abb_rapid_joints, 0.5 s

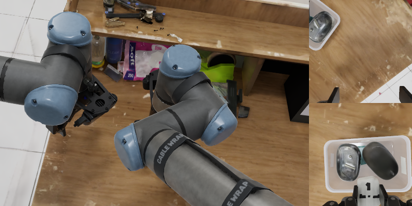R joints -55 -99 -116 -56 90 22, 475 -97 111, -1 0 -100, 23 -97 0, 34. L joints -94 -94 -113 -63 90 125, 468 107 163, 0 0 -100, -78 63 0, 88. Camera -3 -6 952, 57 -7 -82, 6 -99 13
T_ROB_R: MoveAbsJ [-54.7,-98.6,-115.7,-55.9,90.3,21.5], vmax, fine, tool0;
T_ROB_R: g_MoveTo 33.9;
T_ROB_L: MoveAbsJ [-93.5,-93.7,-112.8,-63.5,89.8,125.4], vmax, fine, tool0;
T_ROB_L: g_MoveTo 87.6;

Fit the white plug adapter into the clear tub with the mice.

T_ROB_R: MoveAbsJ [-54.5,-98.6,-115.7,-55.8,90.2,21.3], vmax, fine, tool0;
T_ROB_R: g_MoveTo 0.0;
T_ROB_L: MoveAbsJ [-93.9,-93.9,-112.7,-63.5,89.9,125.1], vmax, fine, tool0;
T_ROB_L: g_MoveTo 87.2;
